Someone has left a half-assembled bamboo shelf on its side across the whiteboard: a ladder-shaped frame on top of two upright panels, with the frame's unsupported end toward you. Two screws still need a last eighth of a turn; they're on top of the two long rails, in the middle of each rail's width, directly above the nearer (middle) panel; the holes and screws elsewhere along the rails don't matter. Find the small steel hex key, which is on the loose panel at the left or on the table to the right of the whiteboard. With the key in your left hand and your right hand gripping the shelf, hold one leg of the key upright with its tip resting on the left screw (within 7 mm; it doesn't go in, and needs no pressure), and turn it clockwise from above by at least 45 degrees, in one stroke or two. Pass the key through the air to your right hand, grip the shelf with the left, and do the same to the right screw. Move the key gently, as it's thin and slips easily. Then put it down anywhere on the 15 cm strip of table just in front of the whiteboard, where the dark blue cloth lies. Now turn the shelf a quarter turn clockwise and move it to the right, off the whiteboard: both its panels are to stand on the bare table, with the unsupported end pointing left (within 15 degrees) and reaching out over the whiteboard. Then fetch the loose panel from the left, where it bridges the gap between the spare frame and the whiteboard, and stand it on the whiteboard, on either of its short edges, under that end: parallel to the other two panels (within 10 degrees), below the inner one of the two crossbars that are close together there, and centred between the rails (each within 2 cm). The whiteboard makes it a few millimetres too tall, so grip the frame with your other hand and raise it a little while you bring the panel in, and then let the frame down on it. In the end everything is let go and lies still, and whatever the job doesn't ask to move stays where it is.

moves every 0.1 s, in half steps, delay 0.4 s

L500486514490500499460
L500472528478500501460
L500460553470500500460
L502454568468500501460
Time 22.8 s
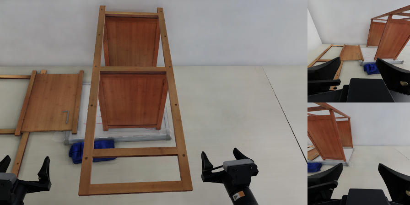C553 R565671332482527595598504517100 L428666319502517599600499498100

L502462566474500500470
L503476572476500500487
L502490581474500500500
L503494589472500500500
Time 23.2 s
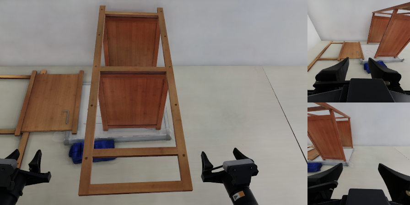C553 R565671332482527595598504517100 L428664323502528596600499498053

L503492562484500500500
L502514556480500499500
L504538556469498496500
L505534546473498498500
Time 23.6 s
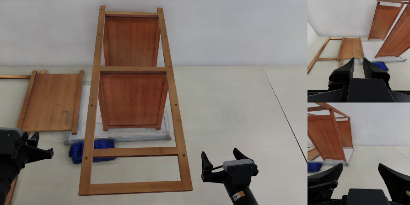C553 R565671332482527595598504517100 L428660336502547588600500498023

L505538548469498496500
L504546554463498497500
L504532544473498496500
L505540546469496496500
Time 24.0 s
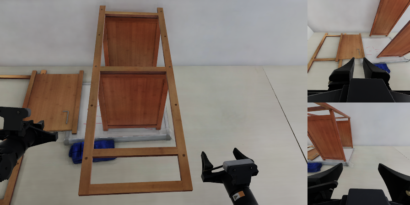C553 R565671332482527595598504517100 L428663346501559581600499499023

L506548552465496495500
L506536542473496496500
L506540544469498496500
L507548549463496497500
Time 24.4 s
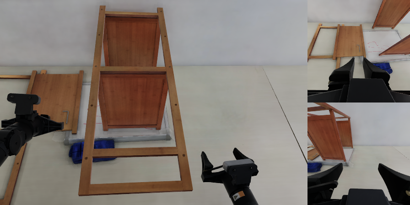C553 R565671332482527595598504517100 L428670354501572569600499499023

L506538542471496496500
L506542542469496498500
L507548547465496499500
L508542539469496498500
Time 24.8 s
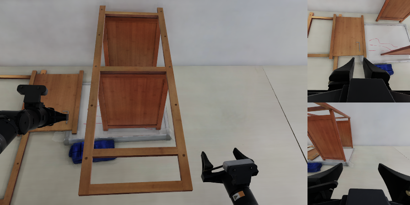C553 R565671332482527595598504517100 L429675360501582558600497501023

L508546541467496499500
L509550547464496499500
L508540537471496498500
L506544529472498500500
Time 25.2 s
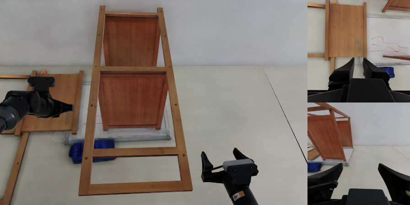C553 R565671332482527595598504517100 L430684370501592540600497504023

L505546523472498500500
L505546523472498500500
L506532511480498499500
L505528505484498500500
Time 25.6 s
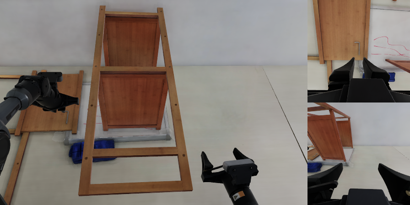C553 R565671332482527595598504517100 L430691377501597524600497507023

L504526501488498500500
L502526502488498500500
L504524501488498500500
L502520502490498499500
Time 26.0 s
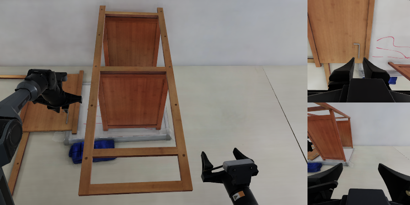C553 R565671332482527595598504517100 L431697381501599511600498508023

L502520500490498499500
L502520500490500501500
L502520500490500501500
L502514498492498501500
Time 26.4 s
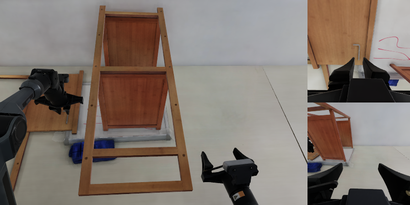C553 R565671332482527595598504517100 L431701381501600506600499508023

L502508498
L502502498
hold
hold
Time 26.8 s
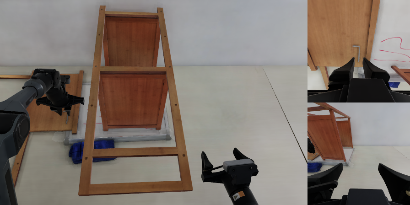C553 R565671332482527595598504517100 L431704382501600502600499508023

hold
hold
hold
hold
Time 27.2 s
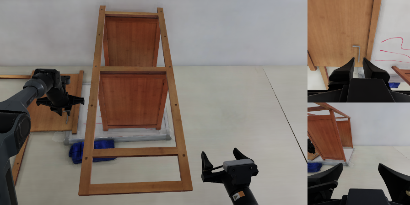C553 R565671332482527595598504517100 L431705382501600501600499509023

hold
hold
L502506500
L502512500
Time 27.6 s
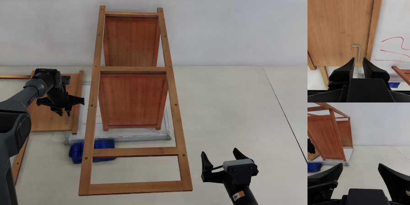C553 R565671332482527595598504517100 L431705382501600500600499509023

L502516498
L501518496
L499522496
L500522498
L500522498
L502522498
L502520498
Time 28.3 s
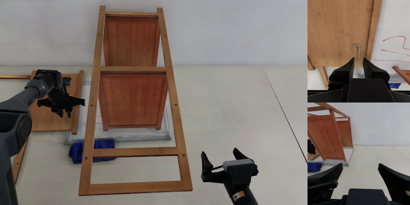C553 R565671332482527595598504517100 L431706381500600499600500509023

L502518498
L500516498
L500514500
L500514500
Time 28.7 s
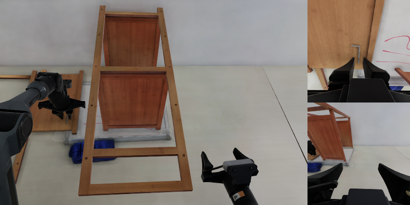C553 R565671332482527595598504517100 L432709381500600499600500509023

L500514500
L500514498
L500514498
L500514500
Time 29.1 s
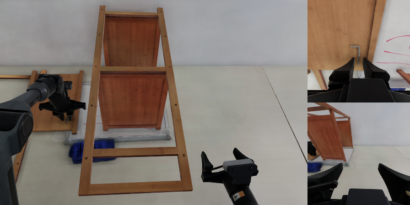C553 R565671332482527595598504517100 L432711380500600499600500509023

L500500500
hold
hold
hold
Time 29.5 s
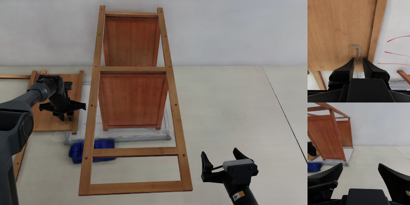C553 R565671332482527595598504517100 L432712381500600499600500509023

L500502500500500500477
L500502500500500500477
L500502500500500500491
hold
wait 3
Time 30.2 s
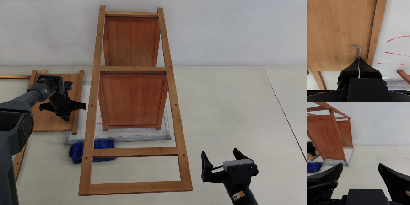C553 R565671332482527595598504517100 L432712381500600499600500509003

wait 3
R497490508492500499460 L500484500
R497480519483500496460 L500466498
R492468542473500494460 L503444495504502499498
R487460563467500493460 L508424497508504499498
R488468558473500496473 L508430499510504499498
R488478567477500495490 L514428496514508496498
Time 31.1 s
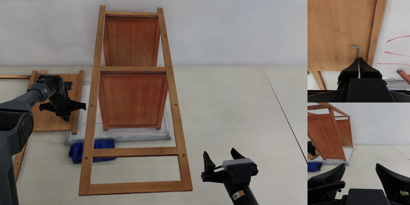C553 R565671332482530594598504517076 L432712381500600499600500509003

R487490575475500496500 L517422491516510496498
R485494579475500496500 L519420489518512495498
R474460558488494500500 L526404486521516493498
R463430536497490505500 L532390483525518490498
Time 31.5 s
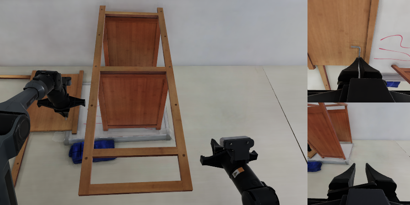C553 R563667340484547587599504516027 L432703380501600503600499508003

R453412521501484506500 L534378485531520489498
R447410514499482508500 L536372485532520487498
R445412512497480508500 L536374485532520487498
R445412510497480508500 L536374483533520489498
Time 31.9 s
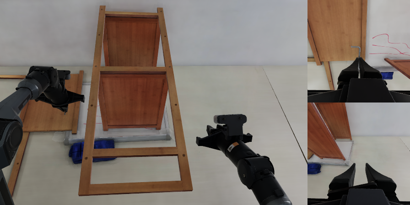C553 R560663350483557580598506516027 L434691379503599513600497502003

R443414510499480508500 L538376480533520489498
R441414511499478508500 L540374480535520489498
R437416511499478508500 L541372480535522489498
R435416512498476510500 L545370479537522489498
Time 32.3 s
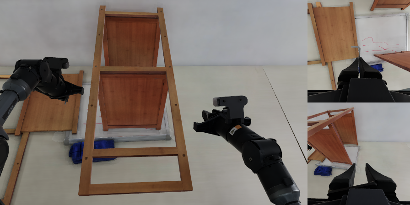C553 R553648353473555579596511525027 L439672378510595530599492491003

R431420510498474510500 L549368477537524489498
R429422511498474510500 L554370472537524489498
R425426509499472510500 L560374471539526488498
R421428510500472512500 L568378468541526488498
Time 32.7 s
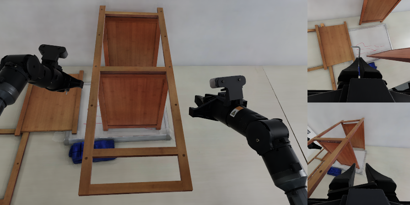C553 R544633355462553576592516535027 L445654375519588544597490479003

R416432508500470512500 L577384471542526486498
R414432507500470512500 L583386474544526485498
R418440506499472510500 L585402475542524484498
R424448505499474510500 L584416478538522484498
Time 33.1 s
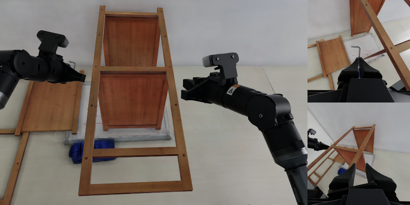C553 R534621357450552570586522545027 L452638373528578555594490467003

R436458503499478508500 L572432481532518487498
R440464505499480508500 L572448481529518488498
R442470506501482508500 L574458481529516488498
R444472506501484506500 L570464482527516488498
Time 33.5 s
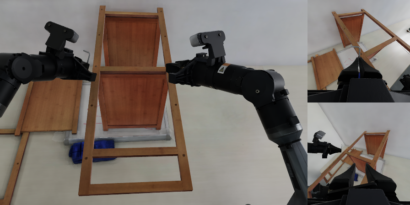C553 R520609359435547560576529559027 L466623368543562566587493451003

R460482504501488504500 L546468485521510489498
R468490503500490502500 L538472486517508491498
R474494504500492502500 L534476487515506492498
R474494504500494502500 L534478487515506492498
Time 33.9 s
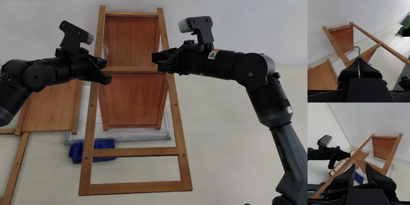C553 R510603360427543553568533566027 L479617367552550569581496442003

R476496504 L529480488513506492498
R480496503500496502500 L523480491511504494498
R482494505 L521480491509504495498
R485494506502496502500 L519482491509504495498
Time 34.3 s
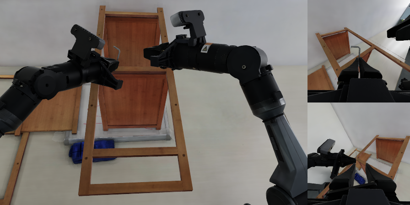C553 R506601361425542550565534568027 L487616365557543570578497438003

R485494506 L517486493509504495498
R485496506 L517488493509504495498
R486496504 L513488494507502495498
R488494504 L510488497506502497498
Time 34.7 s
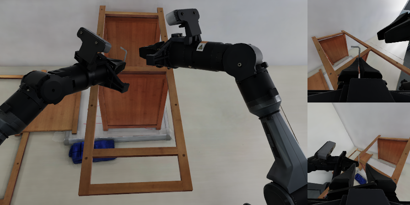C553 R503600361423542549563535569027 L491615364560539570576499436003

R492494503 L504488497
R492496503 L502488498
R494498503 L502488498
R494498503 L502488498
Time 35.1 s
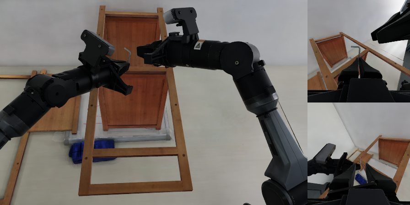C553 R502600362423542548562535570027 L493615363561536570575500434003

R497496505 L502488498
R497496505 L500490498
L500490500
L500492500
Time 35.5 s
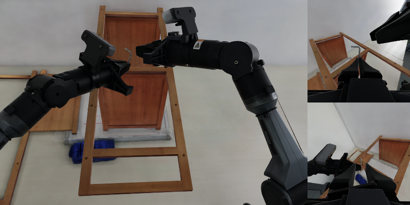C553 R502600362423542548562535570027 L493615363562536570575500434003

L500492500
L500496500
hold
hold
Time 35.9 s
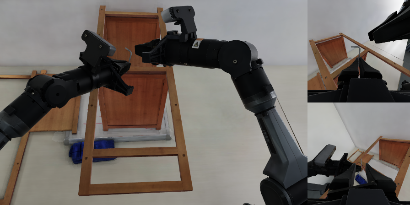C553 R501600362422541548562535570027 L494614363562535570575501434003

hold
R493510505498506498493
R483520509495510497493
R485518508496510499500
R486520512495510497500
R486520514495508497500
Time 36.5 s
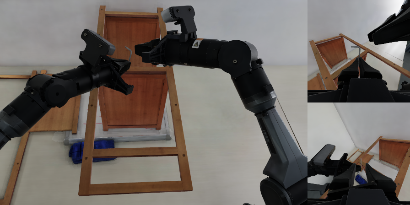C553 R501600362422541548562535571025 L494614363562534571575500434003

R490520512495508497500
R492514511498506498500
R491508509
R491508509
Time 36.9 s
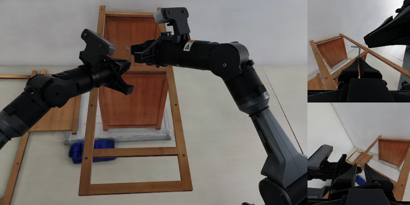C553 R498602363425543551565535567021 L494614363562534571575500434003

R489510510
R490510512
R491508509
R495504507
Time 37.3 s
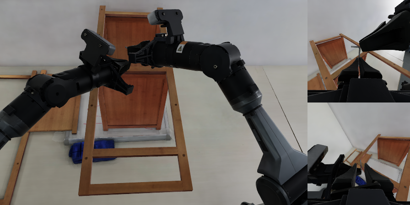C553 R496604365427544552567535565021 L494614363562534571575500434003

hold
hold
hold
hold
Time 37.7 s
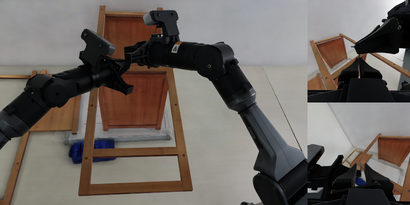C553 R494606366427545552567535565021 L494614363562534571575500434003

hold
R500498500500500500480
R500498500500500500480
R500500500500500500493
hold
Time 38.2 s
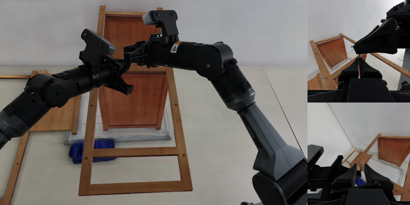C553 R494606367427544552568535565021 L494614363562534571575500434003

hold
hold
hold
hold
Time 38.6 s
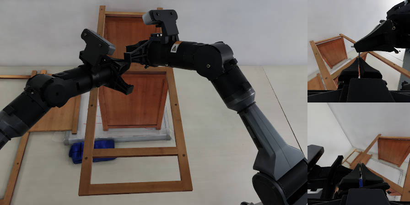C553 R494605367427544552568535565004 L494613363562534571575500434003

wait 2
L500500500500500500520
L500500500500500500520
L500500500500500500513
L500500500
L500502500
hold
L500500500
hold
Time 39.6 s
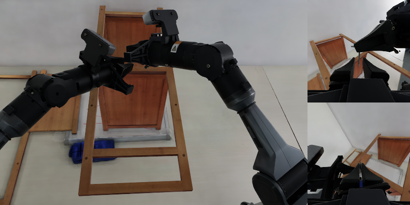C553 R494605367427544552568535565004 L494613363562534571575500434021

R497500496507500493498
R495500495514500488498
R493500491522500483498
R493496491525502480498
R494496489527502480498
R496492486527502480498
R496490486527502480498
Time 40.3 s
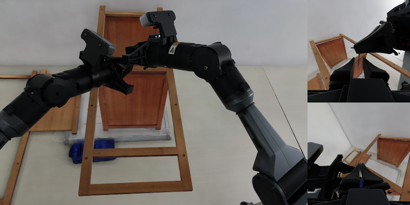C553 R493606366429545554569529566004 L494613363562534571575500434021

R498488486529502479498
R501488490520500487498
R503492493511500494498
R503496495
